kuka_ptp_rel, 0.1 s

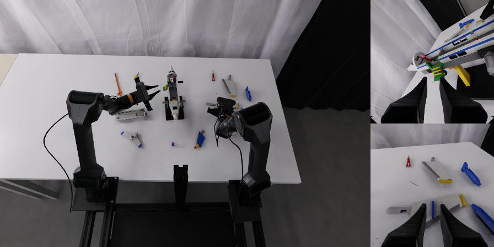R joints 18 115 -34 43 -50 -10, 403 -237 56, 87 -18 -46, -21 -98 -1, 21. L joints -6 126 -56 56 -68 18, 452 103 112, 59 -79 -15, -67 -38 -63, 19. Camera -191 -29 918, 49 -1 -87, 2 -100 2

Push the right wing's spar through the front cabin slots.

R: PTP_REL {A1 0.13, A2 0.16, A3 0.01, A4 0.19, A5 -0.38, A6 0.10}
R: GRIP(22.1)
L: GRIP(19.5)
